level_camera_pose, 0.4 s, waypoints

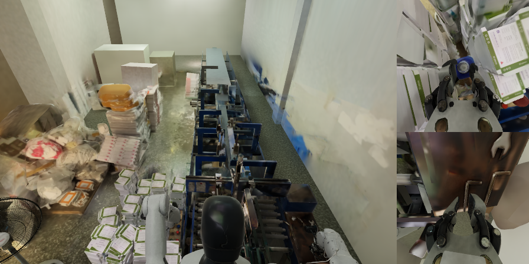R 727 1348 678, 6 96 26, 100 -6 -1, 20. L -325 1294 821, -68 69 25, 34 0 94, 27. Camera 1634, 0 55 83, 100 0 0
R682837420506596526600494499020 L419824455432569525534500594027

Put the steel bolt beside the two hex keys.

R669835448503595532590483541019 L426790455436569534547500588000
